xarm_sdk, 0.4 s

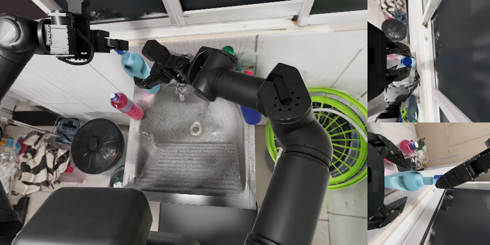R 566 160 199, 35 84 -41, 92 -38 1, 95. L 572 178 313, 45 -4 -89, -8 -100 0, 31. Camera 150 -200 948, 26 23 -94, 6 -97 -22
right.set_servo_cartesian([566.1, 160.4, 199.4, 178.6, -65.9, 68.8])
right.set_gripper_position(850)
left.set_servo_cartesian([571.9, 178.2, 312.6, -179.9, -26.9, -4.8])
left.set_gripper_position(282)

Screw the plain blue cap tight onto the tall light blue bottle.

right.set_servo_cartesian([574.0, 195.1, 186.3, 179.6, -66.1, 68.7])
right.set_gripper_position(567)
left.set_servo_cartesian([571.9, 177.3, 311.2, -179.8, -27.6, -4.9])
left.set_gripper_position(181)
